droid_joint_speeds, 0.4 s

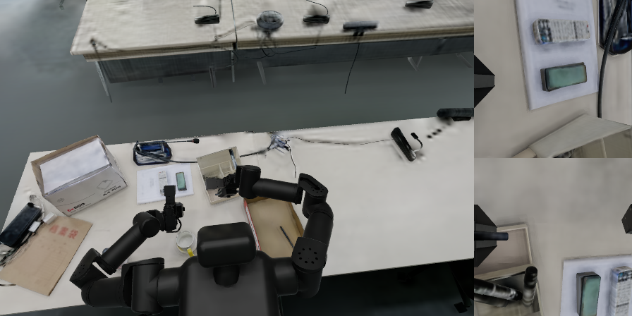R joints -70 -29 86 -100 -23 52 37, 466 15 117, 15 39 -91, 98 8 20, 9. L joints -14 57 -35 -122 92 35 57, 428 226 101, 61 -2 -79, -3 -100 1, 0. Camera -149 -23 1366, 54 -4 -84, -9 -100 -1

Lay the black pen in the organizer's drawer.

[-0.13, 0.28, 0.14, 0.41, 0.24, -0.32, 0.31, 1.00, 0.00, 0.00, 0.00, 0.00, 0.00, 0.00, 0.00, 1.00]
